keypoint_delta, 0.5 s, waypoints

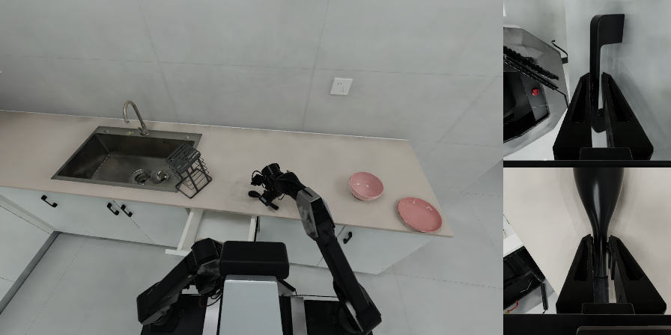R 38 871 543, -35 90 26, 60 1 80, 11. L -206 1028 264, -19 85 50, 11 -48 87, 8. Camera 903, -2 76 64, 100 2 0

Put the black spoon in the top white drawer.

R422475438494492516474487503 L500500500499504493501496507
